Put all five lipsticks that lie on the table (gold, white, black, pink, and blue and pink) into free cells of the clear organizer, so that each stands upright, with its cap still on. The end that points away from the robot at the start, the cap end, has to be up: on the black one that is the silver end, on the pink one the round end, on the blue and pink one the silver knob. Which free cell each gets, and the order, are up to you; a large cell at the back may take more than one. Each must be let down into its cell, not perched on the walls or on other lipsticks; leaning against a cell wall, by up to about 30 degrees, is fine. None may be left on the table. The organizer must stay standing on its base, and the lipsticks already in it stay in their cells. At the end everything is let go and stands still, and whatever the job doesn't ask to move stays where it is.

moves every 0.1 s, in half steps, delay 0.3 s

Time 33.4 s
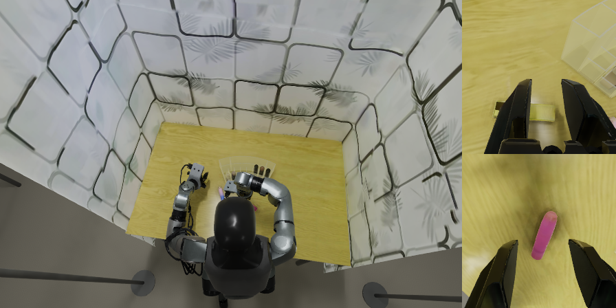C562 R512781345508599493539503592044e537719331 L467774378536556575590500456026e443754302

R508490518506506498500e496484502
R500488515504504500500
R498490512503506501500
R498492510503506501500
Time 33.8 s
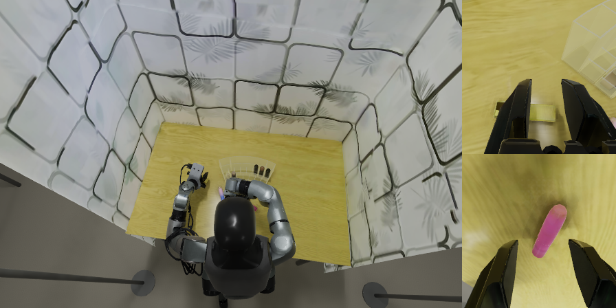C562 R515786343524597489537502593044e528720330 L467774379536556575590500456026e443754302

R498492510
R498494505
R498496501
hold
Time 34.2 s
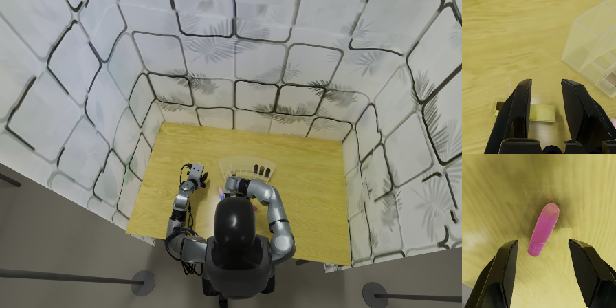C562 R515785345524597490539500592044e527718330 L467774379536556575590500456026e443754302

hold
hold
hold
R502506504500516515494
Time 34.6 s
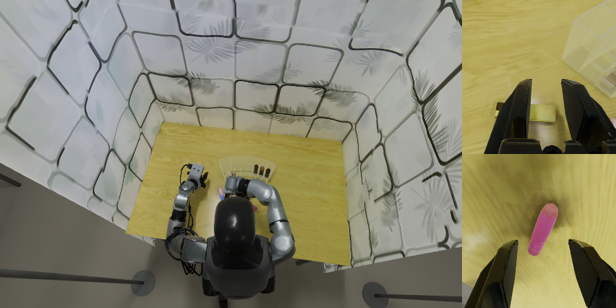C562 R515785345523597489540501592044e528718330 L467774379536555575590500456026e443754302

R504512505499530529494
R501526502499540539489
R489532500501538543492
R484536498502524530500
R480536498503508516500e507514497
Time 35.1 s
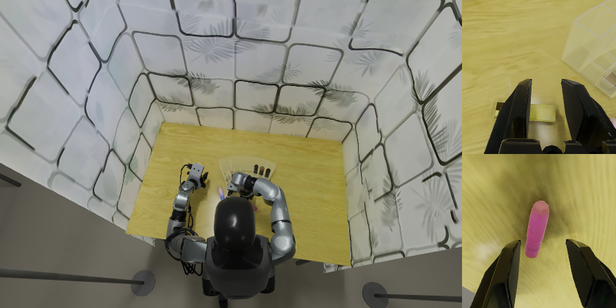C562 R517786346513598487551504586037e533720331 L467774379536556575590500456026e443754302

R484524498502500506500e491502499
R497514497
R496506495498500501494
R495502498499500503494
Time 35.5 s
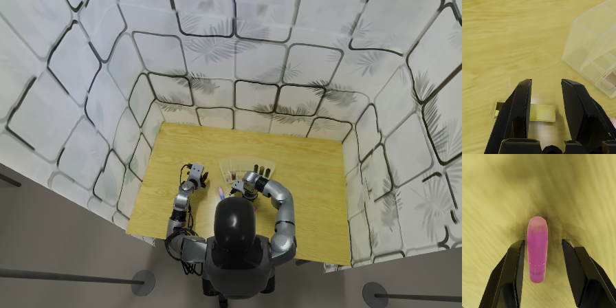C562 R516793346497599488561512578032e541724330 L467774379536556575590500456026e443754302

R495502498499498503488
R497502497499498503488
R499502498500500500488
R499500498500500500490
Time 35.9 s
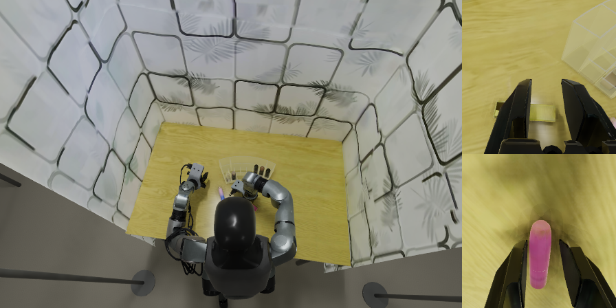C562 R516793346497599488562512578025e540724330 L467774379536556575590500456026e443754302

R499500498500500500494
R499500498500500500494
R499500498498500501494
R499500498498500501504
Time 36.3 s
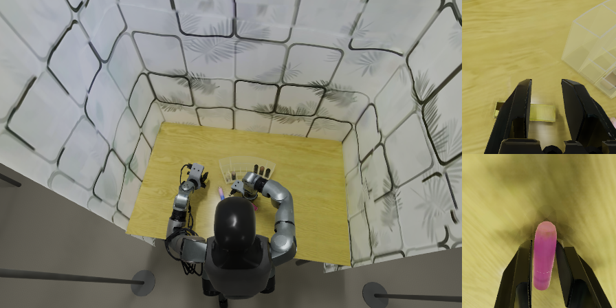C562 R515793345496599488561512578018e540724330 L467774379536556575590500456026e443754302

hold
hold
hold
R502482506503502501500
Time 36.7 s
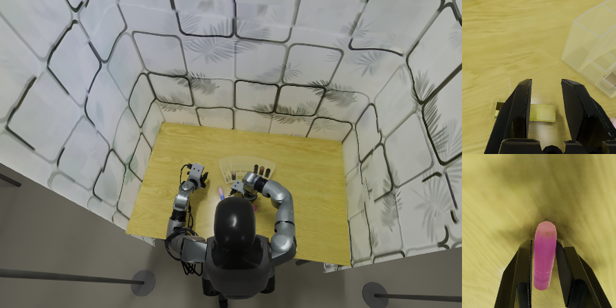C562 R515793345496599487561513578018e541724330 L467774379536556575590500456026e443754302

R505462511506502504500
R506434530521508524500
R506418545534512540500
R504416555546514552500
R494420552551512554500
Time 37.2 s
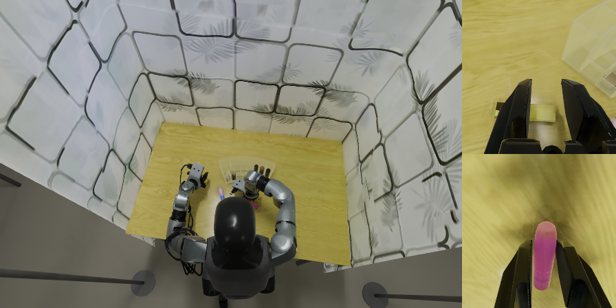C562 R518788348493599492563511577018e547722329 L467774379536556575590500456026e443754302

R494432552556514555500
R492436553560516555500
R493444555565516551500
R495446556569516549500
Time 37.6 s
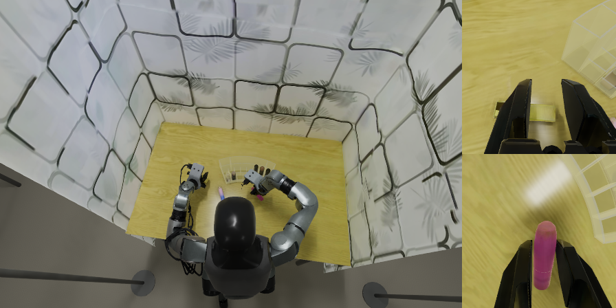C562 R523777356467592521570509570018e566720321 L467774379536556575590500456026e443754302

R497452555570518548500
R501454554573520545500
R502458551574524541500
R507464547575526538500
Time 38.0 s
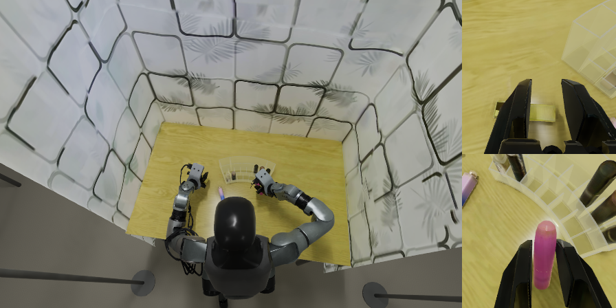C562 R525774362451572549576508564018e575723310 L467774379536556575590500456026e443754302

R513476540568528532500
R517484534562528524500
R517488525547522515500
R518494516534518508500
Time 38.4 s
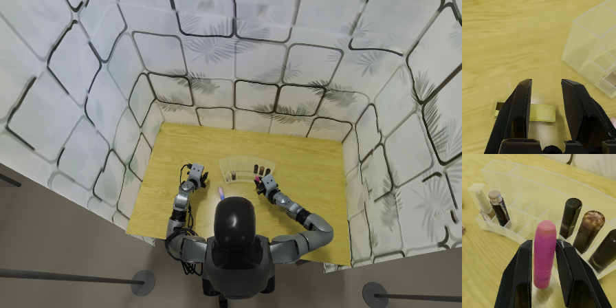C562 R525773369448534578584505554018e576735301 L467774379536556575590500456026e443754302

R514494507519510503500
R509494501510504502500
R506492498
R501494497
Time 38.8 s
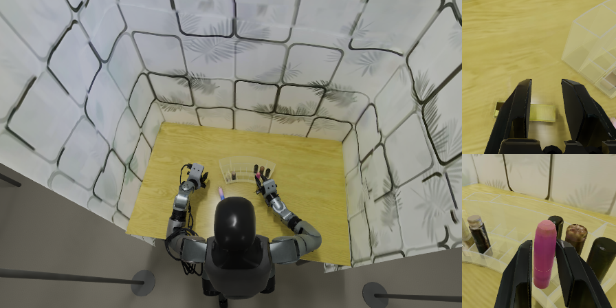C562 R526773373457508590590501543018e569746299 L467774379536556575590500456026e443754302

R499494498
R499494498
R498496496
R497496499
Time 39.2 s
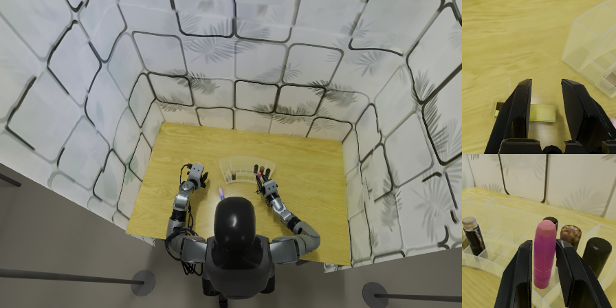C562 R527772374458506590591500542018e568746298 L467774379536556575590500456026e443754302

hold
hold
hold
R502502504503500501500
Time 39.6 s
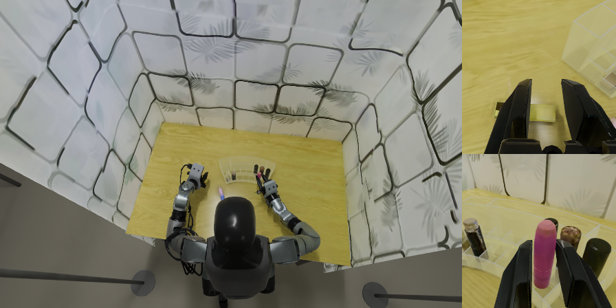C562 R527772373458506590591500543018e568747298 L467774379536556575590500456026e443754302

R504504509505500502500
R507510510
R507512506
R503514503
R501516502
R501516502
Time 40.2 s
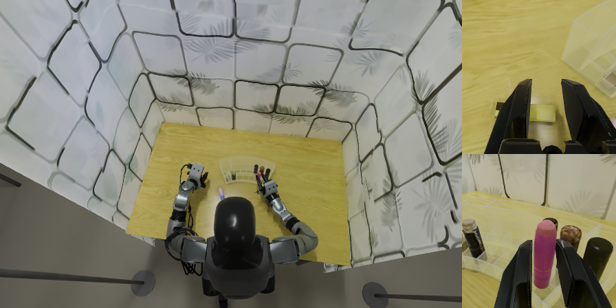C562 R527773374457503590590501543018e566748298 L467774379536556575590500456026e443754302

R503514503
R503516503
R502514504
R503516501
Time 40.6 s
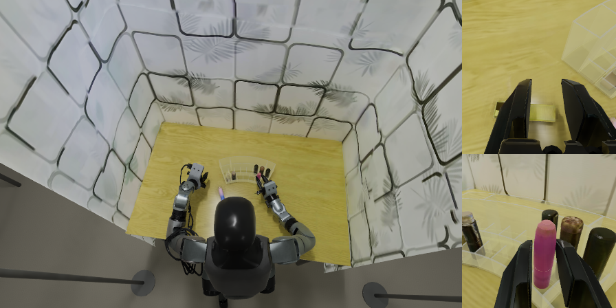C562 R527776374457503590590501543018e564750299 L467774379536556575590500456026e443754302

R501516502
R501516502
R503510501
R503504501
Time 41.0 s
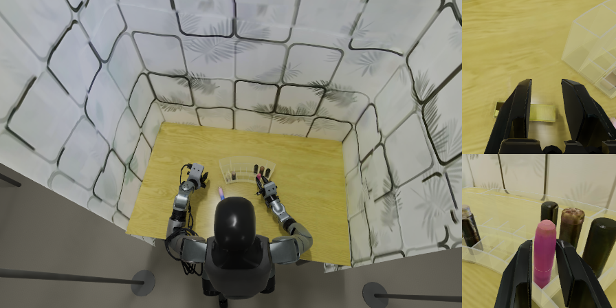C562 R527778374457503590591501543018e562751299 L467774379536556575590500456026e443754302

hold
hold
hold
L497504499489482505523
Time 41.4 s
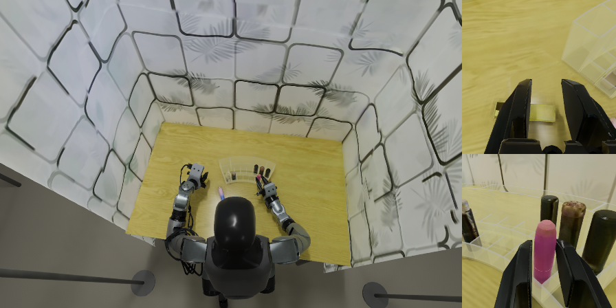C562 R528779374458503590591501542018e561752299 L467774379536556575590500456026e444754302

L496508500480466509523
L496512495465450510513
L488516492455440512500
L488520488456446508500
L480524484458456509500
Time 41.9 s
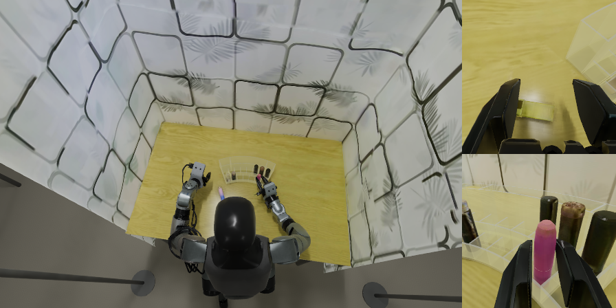C562 R528779375458503591591500542018e561752299 L467775379525561575595499469047e448754305

L479524485461458506500
L500518489462462497500
L509516490457454490500
L504516490453446487500
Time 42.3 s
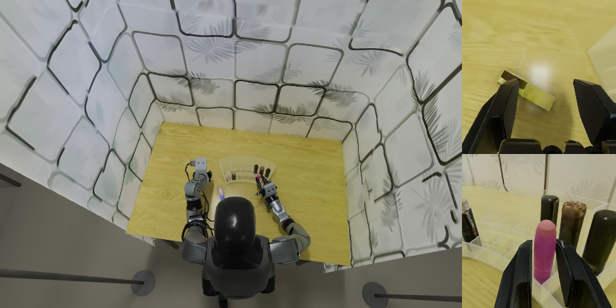C562 R527779374457503590590500543018e561752299 L465777379499578562600500501048e463753315

L500518485453438485500
L495520483454432485500
L499524483463432483500
L500526485472434486500
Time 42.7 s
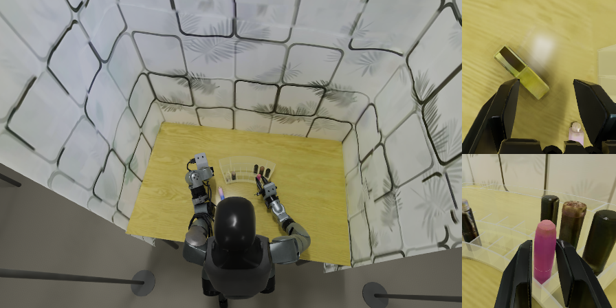C562 R527779374457503590590500543018e561752299 L466778378491591539595496532048e471745323

L498524490481448491500
L497518497490460496500
L498506501496482500500
L496496506502492504500
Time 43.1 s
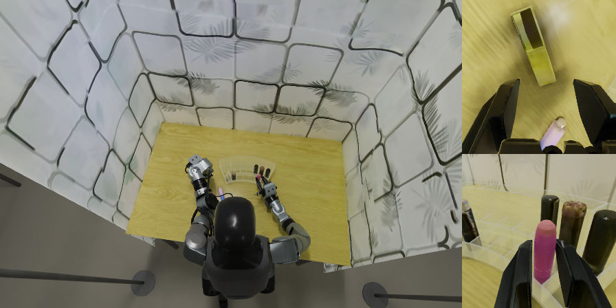C562 R527779374457503590590500543018e561752299 L465784375491599513573498568048e473738327

L497490508
L497490508
L499490507502504504500
L499490507502504504500
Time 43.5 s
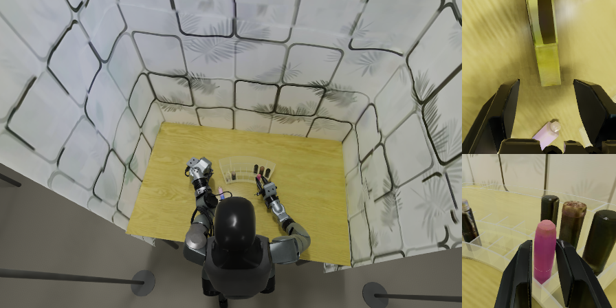C562 R527779374457503590590500543018e561752299 L465787374492599508563499578048e473738328

L499492507
L498494505
L499496503
hold
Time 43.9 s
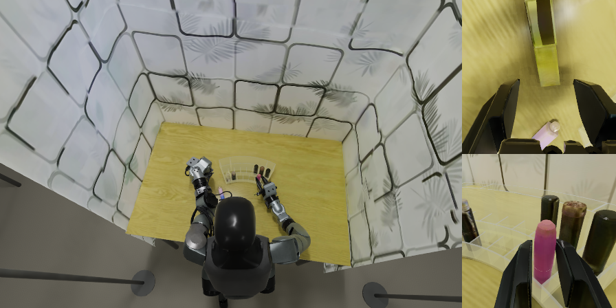C562 R527779374457503590590500543018e561752299 L465786374491599508564499577048e473737328

hold
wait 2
R500500500500500500514 L500520504504478505494
R500500500500500500507 L500540506508456510494
L497552503507462510489
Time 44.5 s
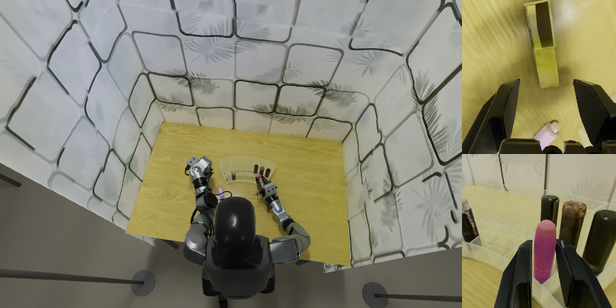C562 R527779374457503590590500543018e561752299 L465785375490599509564500577048e473738328

L494552500502480506492
L495534498499494503500
L498520494
L500508496498500501494
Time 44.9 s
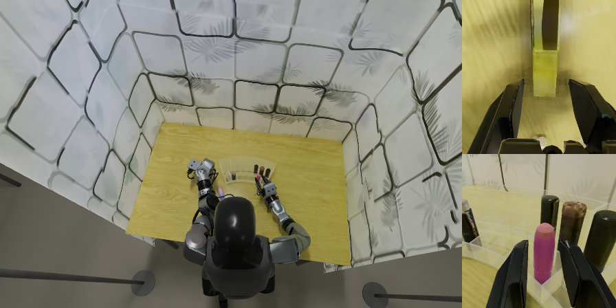C562 R527779375457503590590500543025e561752299 L465792376485598510549499587036e474739327

L498506496498500501494
L498506496498500501488
L498506496500500500488
L497504497500500500488
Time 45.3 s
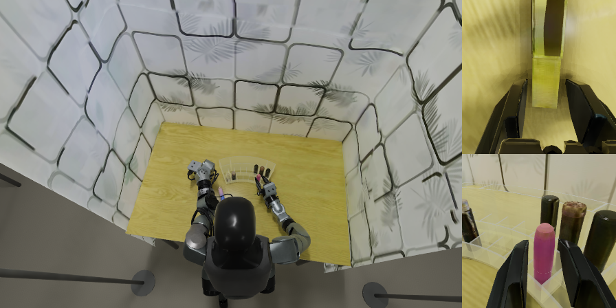C562 R527779375457503590590500543025e561752299 L465794376484598509548499588032e473739327

L497502497500500500488
L501502497498500501489
L501502497500500500494
L501502497500500500494
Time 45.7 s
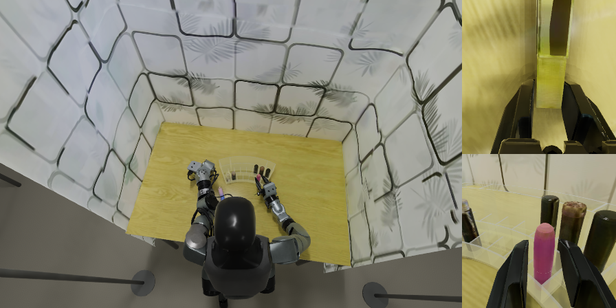C562 R527779375457503590590500543025e561752299 L464794376484598510548499588021e473739327

L501502497499500498494
L502502499499500498504
hold
hold
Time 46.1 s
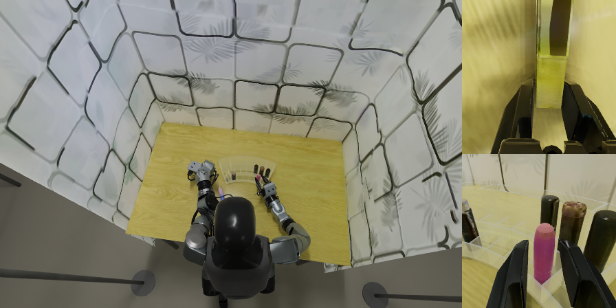C562 R527779375457503590590500543025e561752299 L464794376484598510548499588021e473739327

hold
R505494487 L498484501500504500500
R512488473 L497468503501508502500
R512472456498490501500 L491450519509528507500
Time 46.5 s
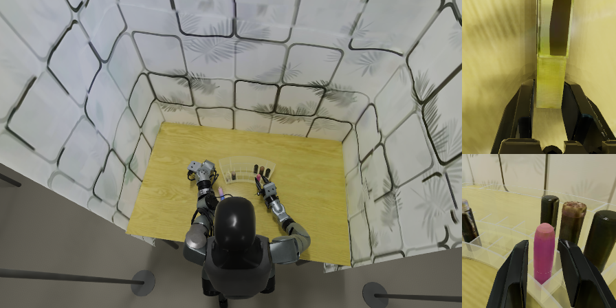C562 R527779375457503590590500543025e562751299 L464794376484598510548499588021e474739327

R508458447499480503500 L487442536516548513500
R504426442494462500520 L489434546526566520500
R500400439488450498520 L492432549531572522500
R495380446479444491512 L506432545537572521500
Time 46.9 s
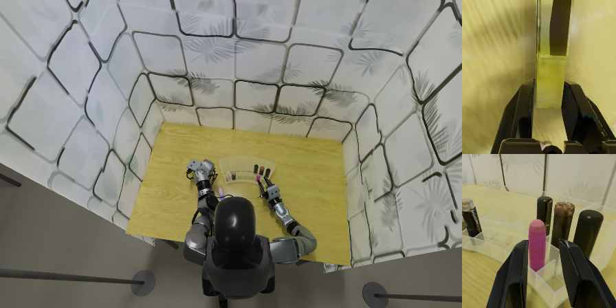C562 R531777369455504589589499545025e567747296 L463790376483598512557500582021e474740326

R487374453474444489500 L518436538542570522500
R486374467476452489500 L537434530550566520500
R486380473478458490500 L551432524558564519500
R481406486484470494500 L575428514565558516500
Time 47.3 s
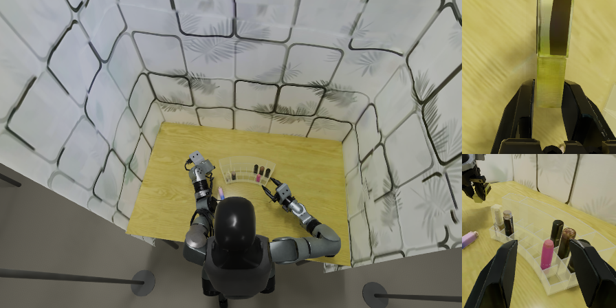C562 R534757359430518569569496572045e581725292 L462781383482590539587497548021e472743324

R477428497490480498500 L596426505571556514500
R483462501494492500500 L617422494575552508500
R495482504 L632422483578550504500
R502492504 L640422471579546497500
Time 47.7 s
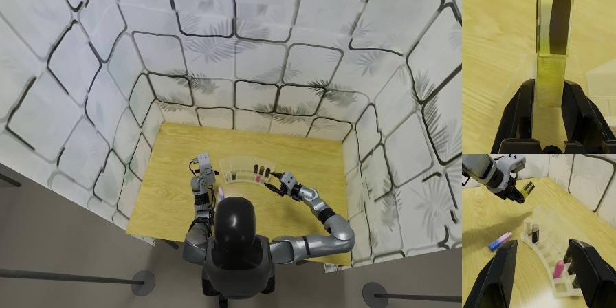C562 R531739356418528550552500585045e583707292 L471774383491571570599498515021e469753314

R502490506 L640424462579544493500
R502490506 L643426453575546488500
R503490507 L640430445574546484500
R502492506 L630440443566542481500
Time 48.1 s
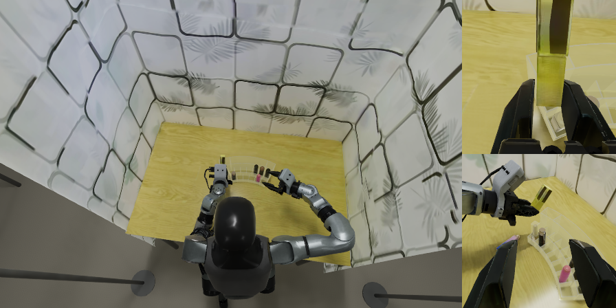C562 R530738356418530548551502586045e583706293 L491767379511542590599499489021e466761302

R503496503 L620450441559540480500
L594460450546534481500
L574468458536528483500
L538478477521514487500
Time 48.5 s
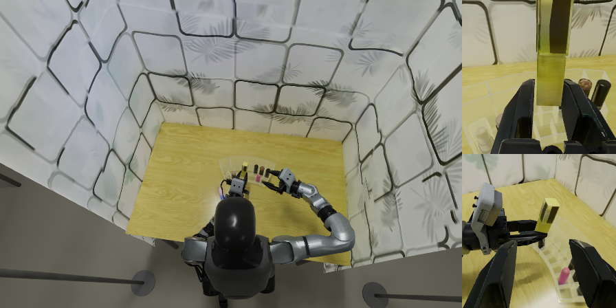C562 R530737356418529549551501586045e583706292 L514759370538504592593501462021e465763294

L517482489512506493500
L503486497505500496500
L500486500
L498486501
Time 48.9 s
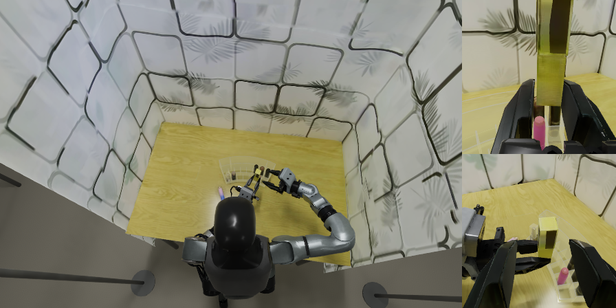C562 R531737356418529549552501586045e583706292 L526755363551484585586502449021e467763294

L498486501
L498488501
L498494501
hold
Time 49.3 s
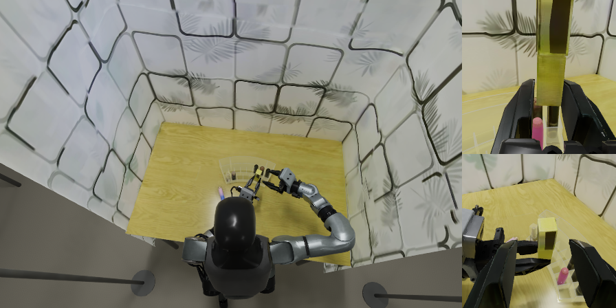C562 R531737356418529549552501586045e583706292 L526755363551484584586502449021e468763294

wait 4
R488512514501498502494
R478522525501498502494
R471526530501498497493
R471526525500500494495
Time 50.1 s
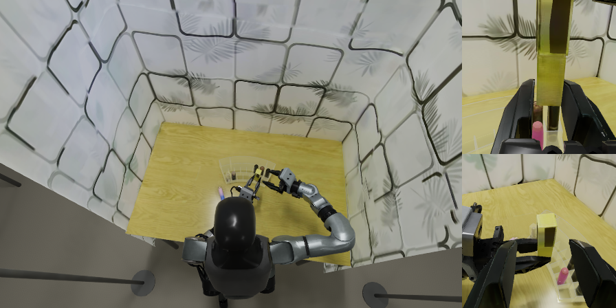C562 R530737356418528549551502586044e583706293 L526754363550483585586502449021e468763294

R474522520
R476518515
R486512508
R493508503
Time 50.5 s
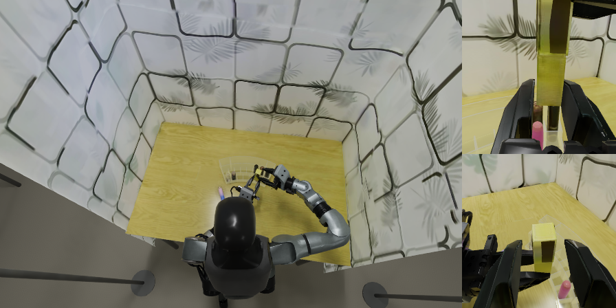C562 R524740361416527548550502586036e582713298 L526754363550483585586501449021e468763294

R496504502501500497494
R496502500502500499494
R496502500502498499488
R495500498502498499488
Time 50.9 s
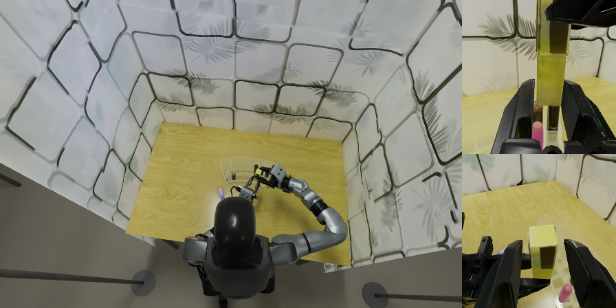C562 R523742363417528549551502586034e582715300 L526754363550483585586501449021e468763294

R497500499500498500488
R498500501500500500488
R501500502500500500494
R501500502500500500494
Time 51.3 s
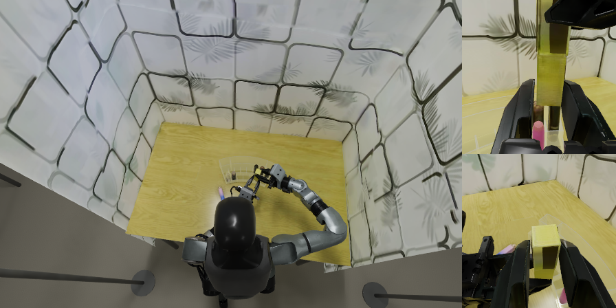C562 R523742362417528548550502586022e582716300 L526754363550483585586501450021e468763294

R500500500500500500494
R500500500500500500504
hold
hold
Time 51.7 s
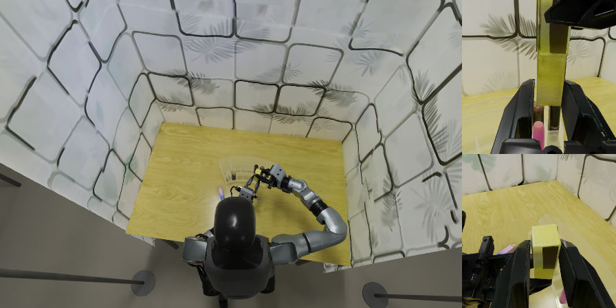C562 R523742362417528548550502587022e582716300 L526754364550483585586501450021e468763294

L500500500500502500515
L500500500500502500515
L498502501500500500510
L497504503
L497504503
L499506503
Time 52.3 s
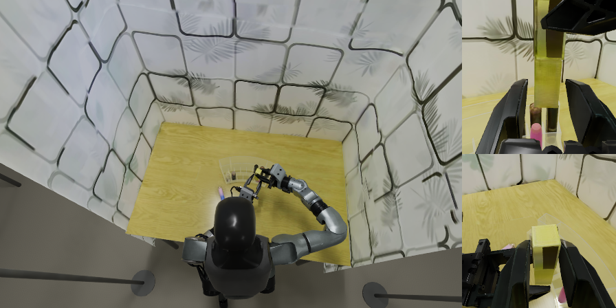C562 R523742363417528548551502586022e582716300 L527753363551482584586501448034e468763294

L498504501
L490508487
L481512471
R507484501499500498500 L455512445496498502500
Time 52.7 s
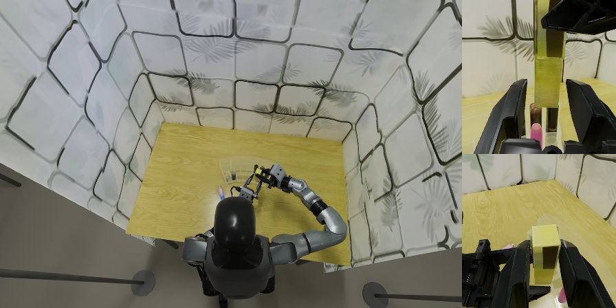C562 R523742363417528548551502586022e582716300 L527753363551482584586502448034e467764293

R516470502498500496500 L435506428495500504500
R546502502494496492500 L407494420493498505500
R571538503491494489500 L392480420494496502500
R568584512496494491500 L380470422496494500500
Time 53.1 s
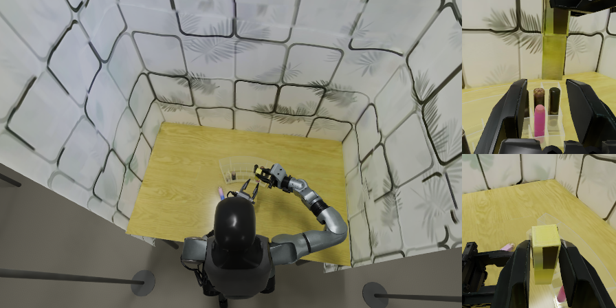C562 R524741363417529548551501586022e582715300 L521758357550486585586501449034e462763287

R549614514498490496500 L373468425499492498500
R522616521503494503500 L379468434501490497500
R512608529508500503500 L385472438499486498500
R505578526507504501500 L406476453499486498500
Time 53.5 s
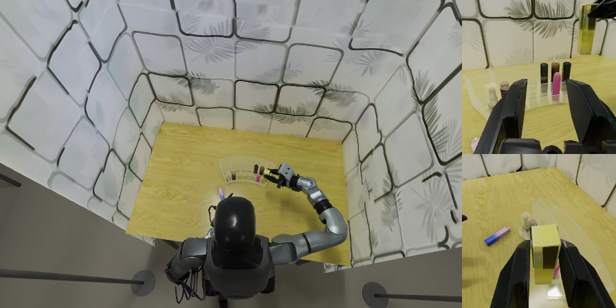C562 R532748363416533543547503588022e581717300 L501758342548494587587502452034e446756270

R505556522504504500500 L424480465498486501500
R507528512 L454486485500492500500
R504512505 L478492494
R504502500 L493496499
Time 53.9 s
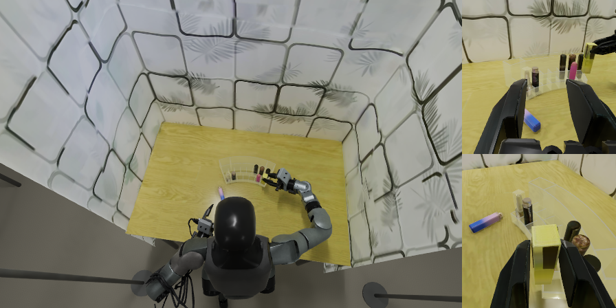C562 R532766368414529543545502589022e575732305 L482756331542498591591501458034e435741258

L497502497
L498502496
L498504496
L498502496
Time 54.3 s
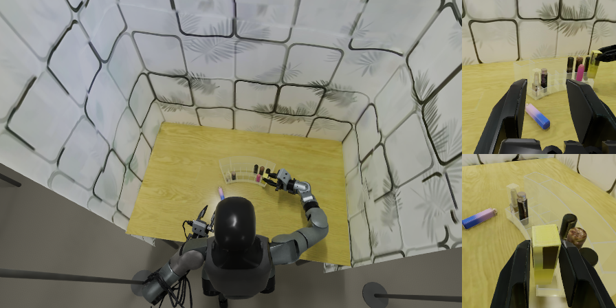C562 R533768369415528544546501589022e573734307 L478754330540496592592501460034e433737257

hold
hold
hold
hold
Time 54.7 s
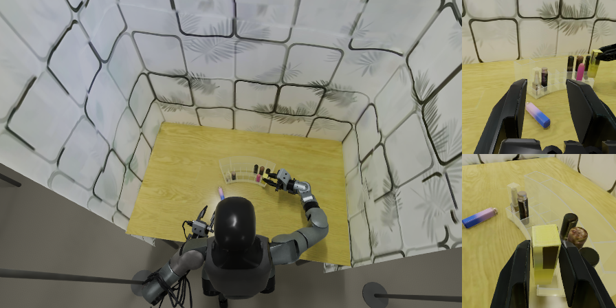C562 R533768369415529544546501589022e573734307 L478755330540498592592501460034e433736257

R502502506
R505504511
R507506517501502497500
R506506515
R504512509
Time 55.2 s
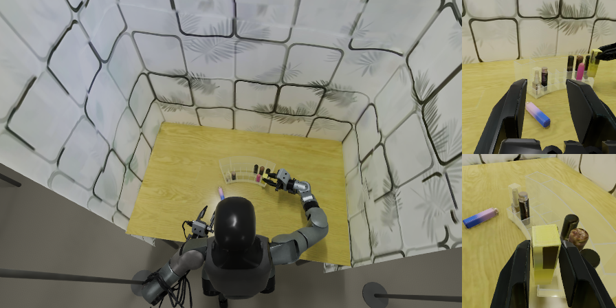C562 R533768369414529543545501589022e573734307 L478755330540498592592501460034e433736257

R502518504
R503514501
R502514499
R500516500
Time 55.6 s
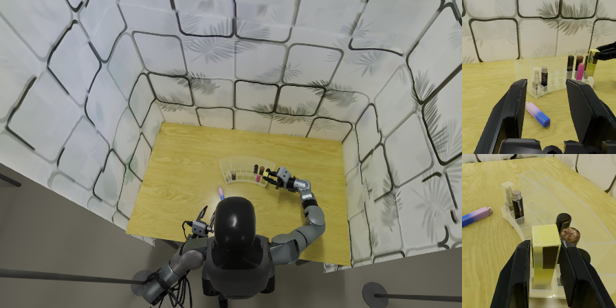C562 R533769371415529544546501589022e571735309 L478755330540498592592501460034e433736257

R498518501
R502518499
R502518499
R500520500
